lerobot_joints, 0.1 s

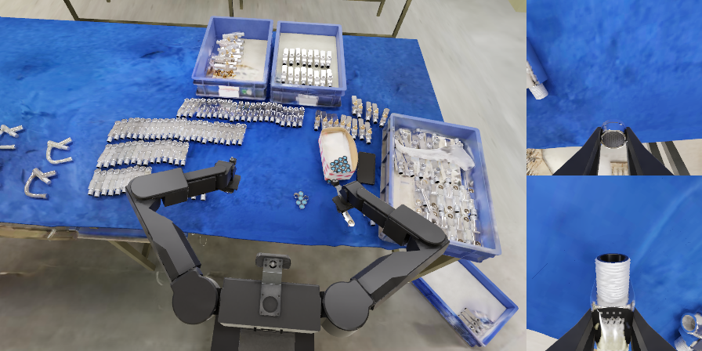R joints -83 53 101 -93 -89 -12 74, 445 -302 53, -2 -1 -100, 47 -88 -1, 28. L joints 99 -38 -110 99 113 49 -67, 462 197 127, 0 1 -100, -15 -99 -1, 23. Camera -111 19 1220, 52 3 -86, 7 -100 1
{"right_j1.pos": -82.6, "right_j2.pos": 53.1, "right_j3.pos": 101.3, "right_j4.pos": -93.3, "right_j5.pos": -88.6, "right_j6.pos": -12.3, "right_j7.pos": 74.0, "right_grip.pos": 28, "left_j1.pos": 99.0, "left_j2.pos": -37.7, "left_j3.pos": -110.0, "left_j4.pos": 99.2, "left_j5.pos": 112.8, "left_j6.pos": 49.1, "left_j7.pos": -66.9, "left_grip.pos": 23}

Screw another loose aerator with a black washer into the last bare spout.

{"right_j1.pos": -84.5, "right_j2.pos": 50.0, "right_j3.pos": 102.5, "right_j4.pos": -94.2, "right_j5.pos": -84.4, "right_j6.pos": 1.1, "right_j7.pos": 73.9, "right_grip.pos": 17, "left_j1.pos": 99.0, "left_j2.pos": -37.7, "left_j3.pos": -110.0, "left_j4.pos": 99.2, "left_j5.pos": 112.8, "left_j6.pos": 49.1, "left_j7.pos": -66.9, "left_grip.pos": 15}
